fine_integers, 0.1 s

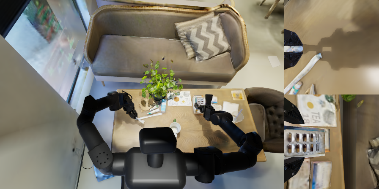R 520 -412 95, 64 -3 -77, -5 -100 0, 72. L 402 135 79, -34 -37 -87, 88 -46 -15, 14. Camera -82 37 1398, 47 3 -88, 3 -100 -2
51973,-41179,9521,29371,-793,10676,7247,40199,13522,7874,24609,15561,-7540,1390

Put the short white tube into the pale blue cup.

51513,-41131,10473,29376,-799,10698,7304,39349,9795,10834,20964,19728,-8662,0
